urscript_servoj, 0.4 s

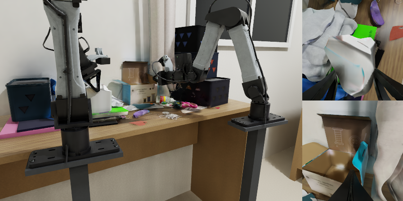R joints 28 111 39 64 5 0, 440 -97 127, 92 38 -13, 38 -92 1, 0. L joints -4 77 56 -53 22 63, 270 231 132, 24 -38 -89, -93 -36 -10, 62. Camera -485 322 251, 89 -38 -23, -40 -92 0
servoj([0.4838, 1.9384, 0.6885, 1.1183, 0.0927, 0.0003]) # right
rq_move(255) # right
servoj([-0.0636, 1.3368, 0.9783, -0.9265, 0.3783, 1.1034]) # left
rq_move(95) # left

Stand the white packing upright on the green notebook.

servoj([0.4858, 1.8740, 0.6657, 1.0321, 0.0831, -0.0407]) # right
rq_move(220) # right
servoj([-0.0664, 1.3891, 0.9778, -0.9245, 0.3694, 1.0949]) # left
rq_move(43) # left
